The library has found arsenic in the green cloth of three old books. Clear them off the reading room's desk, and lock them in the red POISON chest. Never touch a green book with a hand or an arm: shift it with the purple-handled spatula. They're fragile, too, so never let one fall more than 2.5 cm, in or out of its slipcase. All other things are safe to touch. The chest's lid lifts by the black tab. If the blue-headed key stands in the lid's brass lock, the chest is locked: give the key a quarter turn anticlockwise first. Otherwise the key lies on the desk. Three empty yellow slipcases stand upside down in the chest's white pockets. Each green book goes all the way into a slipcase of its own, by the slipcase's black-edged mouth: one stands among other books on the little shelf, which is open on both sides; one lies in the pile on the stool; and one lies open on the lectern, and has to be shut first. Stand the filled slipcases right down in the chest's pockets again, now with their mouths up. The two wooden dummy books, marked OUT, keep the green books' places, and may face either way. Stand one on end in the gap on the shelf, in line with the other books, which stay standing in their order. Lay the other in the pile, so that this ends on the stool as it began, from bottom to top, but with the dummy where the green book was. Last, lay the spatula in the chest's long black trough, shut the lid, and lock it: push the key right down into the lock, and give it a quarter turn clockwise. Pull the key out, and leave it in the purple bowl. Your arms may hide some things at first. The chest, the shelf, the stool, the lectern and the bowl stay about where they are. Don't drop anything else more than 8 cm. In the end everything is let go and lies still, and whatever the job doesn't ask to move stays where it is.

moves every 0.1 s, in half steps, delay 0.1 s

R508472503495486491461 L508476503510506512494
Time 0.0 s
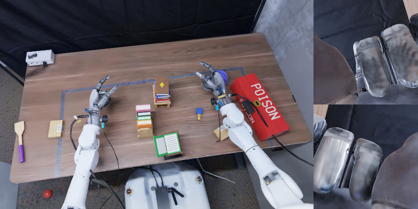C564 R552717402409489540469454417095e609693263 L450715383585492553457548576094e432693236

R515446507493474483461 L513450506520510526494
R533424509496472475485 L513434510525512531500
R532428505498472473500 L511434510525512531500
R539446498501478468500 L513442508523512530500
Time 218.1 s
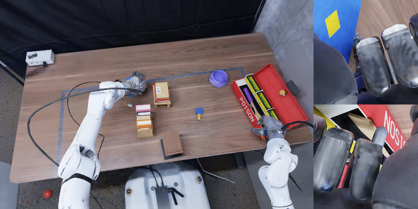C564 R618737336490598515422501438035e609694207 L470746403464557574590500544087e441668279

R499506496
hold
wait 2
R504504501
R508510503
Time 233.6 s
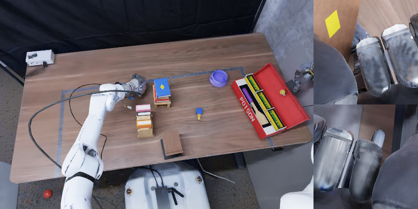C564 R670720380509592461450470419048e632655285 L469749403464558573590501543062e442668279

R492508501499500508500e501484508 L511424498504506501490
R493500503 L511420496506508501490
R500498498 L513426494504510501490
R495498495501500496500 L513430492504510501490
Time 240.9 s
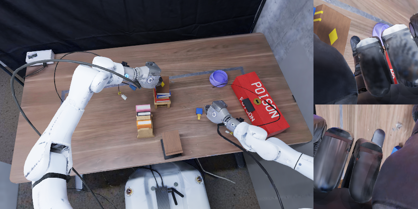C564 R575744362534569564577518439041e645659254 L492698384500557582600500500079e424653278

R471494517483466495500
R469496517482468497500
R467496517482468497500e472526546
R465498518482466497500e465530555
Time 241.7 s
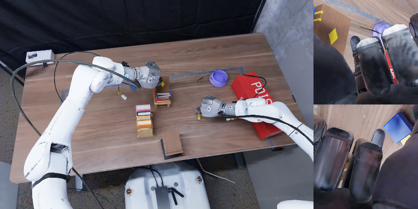C564 R563747364511584554597503475041e637663271 L492698384500557582600500500079e424653278

R488494512494488499500
R490496509494492499500
R489502504494488499500
R485502506492486499500
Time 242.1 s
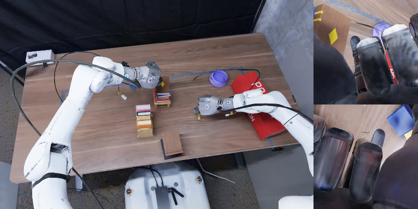C564 R560746365507586551599502483041e633663277 L492698384500557582600500500079e424653278

R485500506492486499500
R485498508492486499500
R491498507496492497500
R497498506
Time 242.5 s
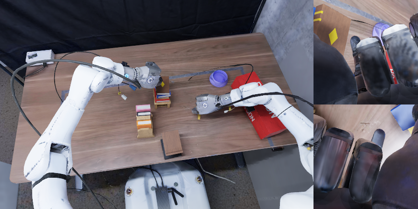C564 R558747366503588547600500492041e629663283 L492698384500557582600500500079e424653278

hold
hold
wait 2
R500506500
R500512500
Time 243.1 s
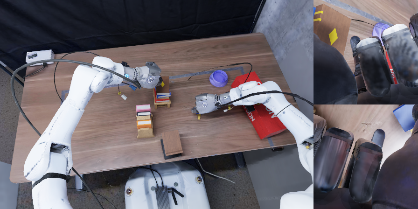C564 R557747366504588547600500493041e628663284 L492698384500557582600500500079e424653278

R500516500
R500518498
R501518496
R501518496
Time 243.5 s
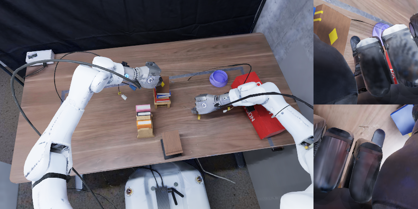C564 R557749366504588547600500493041e627664284 L492698384500557582600500500079e424653278

R500518498
R500520498500502500500
R501520496
R501516496
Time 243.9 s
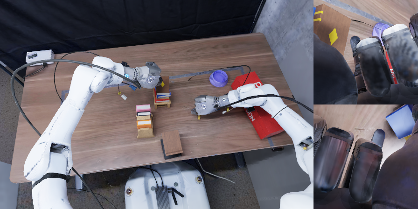C564 R558753366504588547600500492041e627665284 L492698384500557582600500500079e424653278

R500512498
R500510498
R500508498
R500508498
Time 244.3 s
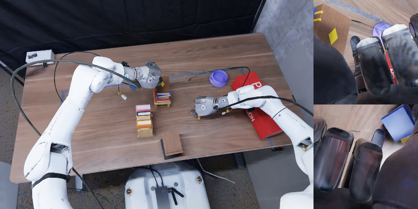C564 R558754366504588547600499492041e626665284 L492698384500557582600500500079e424653278

R498510498
R500510498
R501506496
R500504498
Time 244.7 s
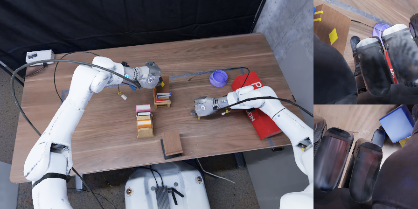C564 R558755366504588547600500492041e626666284 L492698384500557582600500500079e424653278

R500504498
R500504498
R500504498
R500504498
R500500500
hold
R500498500
hold
R500502498500500500491
R501506496498500500491
R501506496498500500483
R502502498500500500483
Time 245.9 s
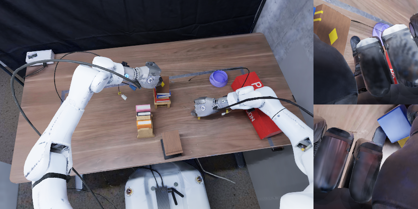C564 R558756366504588547600500492029e626666284 L492698384500557582600500500079e424653278

R502502498500500500483
R500502498500500500491
R502502498500500500491
R502502498500500500491
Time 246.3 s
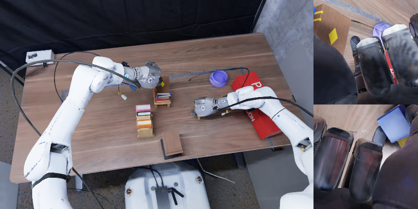C564 R557756366504588547600500492029e626666284 L492698384500557582600500500079e424653278

hold
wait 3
R502482498
R500462498
R497464506
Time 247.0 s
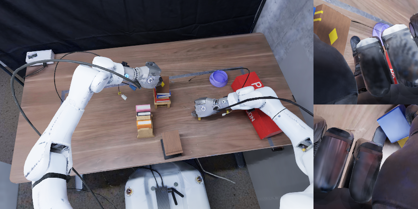C564 R558755365504589546600499492029e627666284 L492698384500557582600500500079e424653278

R494478511
R497490508
R497492506
R497492506
R497492508
R497494506
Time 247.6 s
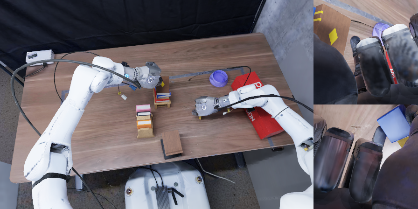C564 R558752365504588547600499492029e627664283 L492698384500557582600500500079e424653278

R497496504
hold
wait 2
R502498498500516500490
R505498497500530500490
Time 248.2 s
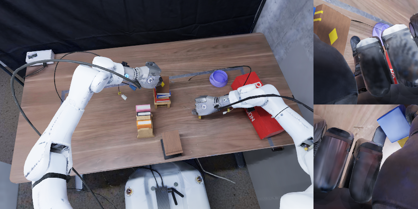C564 R558750366506588547599500487029e628665282 L492698384500557582600500500079e424653278

R508502491498536500490
R508504489498536500490
R506502489500536502490
R506504487500536502490
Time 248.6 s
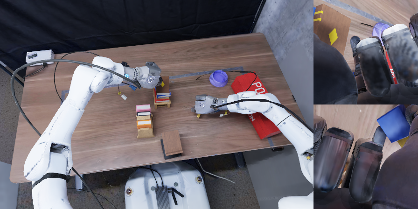C564 R558750366516588544594500465029e630668276 L492698384500557582600500500079e424653278

R507506485498536500490
R504504487498536500490
R500508488498530502490
R500514488498526502490
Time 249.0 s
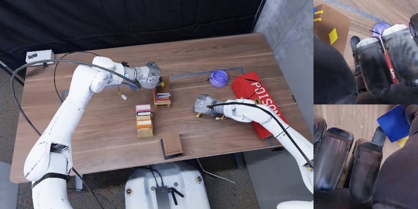C564 R560750365527588538581500442029e632672269 L492698384500557582600500500079e424653278

R500518490498516500490
R495518491
R499518494500502500490
R501520496
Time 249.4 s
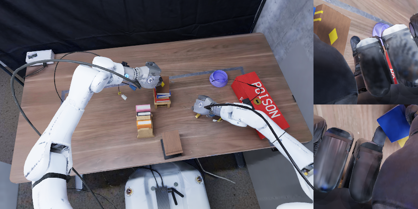C564 R560752364531589535575500434029e631675266 L492698384500557582600500500079e424653278

R499520494
R499512496
R499506496
R499504496
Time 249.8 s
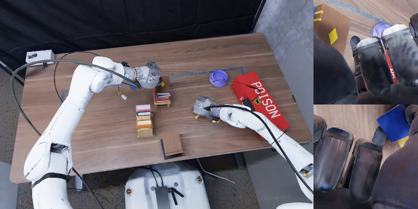C564 R560754364531589535575500434029e630676266 L492698384500557582600500500079e424653278

R499504496
R499504496
hold
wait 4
R500500500500502500522
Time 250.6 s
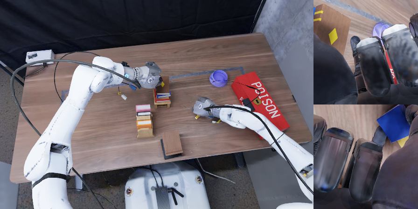C564 R560755364531589535575500434029e630676265 L492698384500557582600500500079e424653278

R500500500500502500522
R500500500500500500514
hold
hold
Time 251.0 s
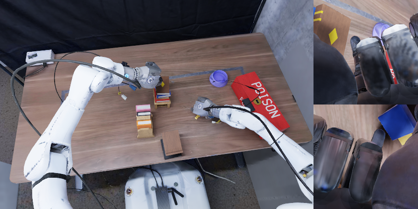C564 R560755363530589535575500434045e630676265 L492698384500557582600500500079e424653278

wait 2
R502496502
R502492500
R500478500500500502500
R500466502497500504500
R502468502493502507500
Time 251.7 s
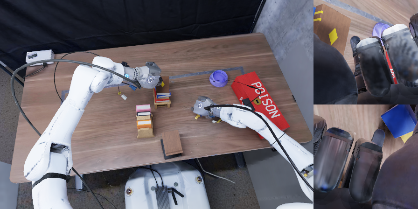C564 R560752363530589534575500433045e631675266 L492698384500557582600500500079e424653278

R503470507488502512500
R505484509483502519500
R508496513478504523500
R510504512476504522500
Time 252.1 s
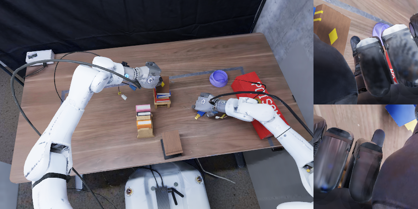C564 R560749363518596521574501433045e630673270 L492698384500557582600500500079e424653278

R504504511476504524500
R504506511473504526500
R504506513474504524500
R504502513486504514500
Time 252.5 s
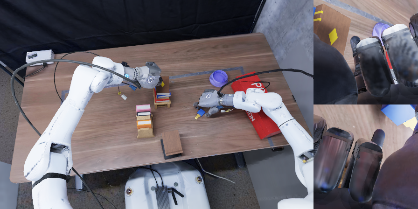C564 R560750364501600502572501431045e627672276 L492698384500557582600500500079e424653278

R503498509497502506500
hold
hold
hold
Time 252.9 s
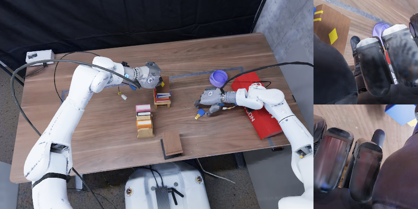C564 R561750365498600501572502430045e625672279 L492698384500557582600500500079e424653278

hold
R500508500500502498493
R500512498500502498493
R501516496498502500500
R498516498
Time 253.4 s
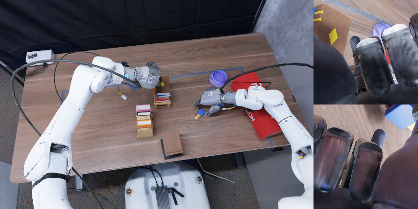C564 R561751365499600501571501430041e625672278 L492698384500557582600500500079e424653278

R498518498500504500500
R498514500
R499512496
R498510498
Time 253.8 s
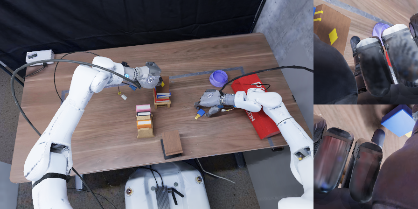C564 R561754365499600501570501428041e625673278 L492698384500557582600500500079e424653278

R498508500
R498508500
R498506500
R496506499
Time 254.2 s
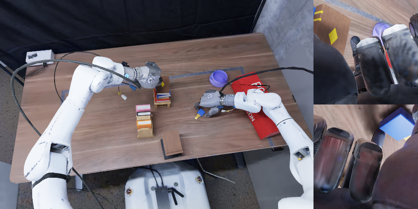C564 R561756365499600501570501428041e625674278 L492698384500557582600500500079e424653278

R500500500
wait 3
R498506500500500500491
R496510497500500500491
R498508500500500500483
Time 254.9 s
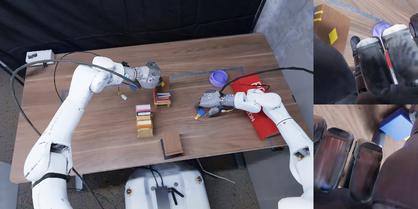C564 R561756365499600501570502428031e624674278 L492698384500557582600500500079e424653278

R498506500498500500483
R498506498498500500483
R498506498500500500491
R498506498500500500491
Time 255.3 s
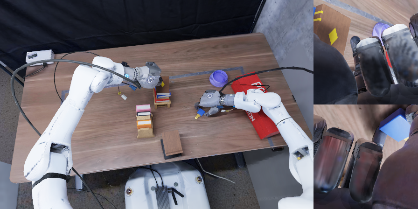C564 R561756365499600501570502428029e624674278 L492698384500557582600500500079e424653278

R498506498500500498491
R498506498
R499506496
R501504496
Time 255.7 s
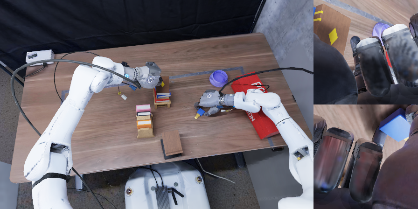C564 R561756365499600502570502428029e625673278 L492698384500557582600500500079e424653278

R501502496
R501474496
R501446496
R499452504
R501476508
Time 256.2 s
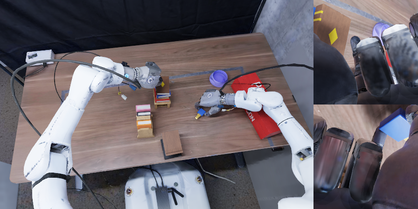C564 R561751364500600500570500429029e626673277 L492698384500557582600500500079e424653278

R502494502
R500494502
R499494504
R499494504
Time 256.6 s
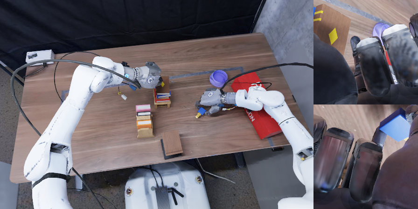C564 R561750364500600501570500429029e627672277 L492698384500557582600500500079e424653278

R499496504
R499496504
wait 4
R527484496508508491490
R554468495518518479490
R565462486521518473490
